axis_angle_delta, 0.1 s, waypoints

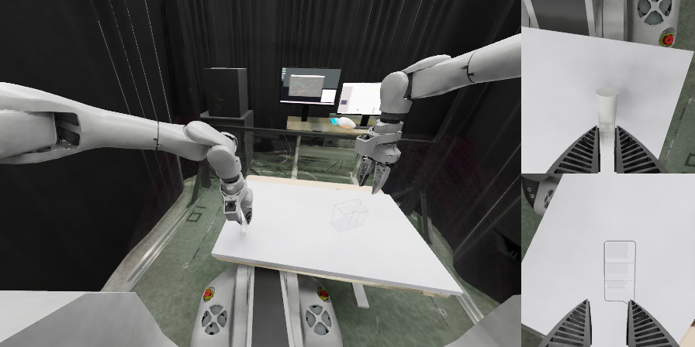R 299 -374 202, 0 -4 -100, 95 32 -2, 46. L 262 86 65, 23 -11 -97, 3 99 -10, 19. Base. Camera -244 26 570, 87 0 -50, 0 -100 0

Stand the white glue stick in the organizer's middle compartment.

right position: -0.8 0.1 1.4; rotation: -0.93 -0.36 0.04 4.9
left position: -0.2 -2.0 6.6; rotation: -0.67 0.53 0.52 10.5; gripper: 0.6
base: 0.0 0.0 0.0
